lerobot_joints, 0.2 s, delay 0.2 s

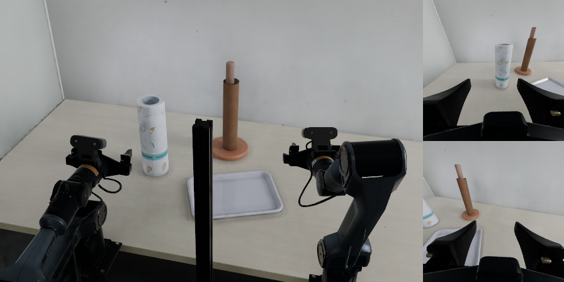R joints 19 71 -14 1 -39 2, 318 -202 203, 94 25 -22, 26 -97 -2, 81. L joints 1 0 0 2 14 -1, 183 304 200, 99 5 -15, 5 -100 -5, 100. Camera -758 -196 906, 81 20 -55, 23 -97 0
{"right_j1.pos": 18.9, "right_j2.pos": 71.0, "right_j3.pos": -13.7, "right_j4.pos": 1.5, "right_j5.pos": -38.9, "right_j6.pos": 2.2, "right_grip.pos": 81, "left_j1.pos": 1.5, "left_j2.pos": -0.4, "left_j3.pos": 0.1, "left_j4.pos": 2.0, "left_j5.pos": 14.4, "left_j6.pos": -0.6, "left_grip.pos": 100}

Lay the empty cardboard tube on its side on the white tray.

{"right_j1.pos": 24.5, "right_j2.pos": 90.5, "right_j3.pos": -22.0, "right_j4.pos": 0.7, "right_j5.pos": -54.2, "right_j6.pos": 2.4, "right_grip.pos": 80, "left_j1.pos": 1.5, "left_j2.pos": -0.4, "left_j3.pos": 0.1, "left_j4.pos": 2.0, "left_j5.pos": 14.4, "left_j6.pos": -0.6, "left_grip.pos": 100}
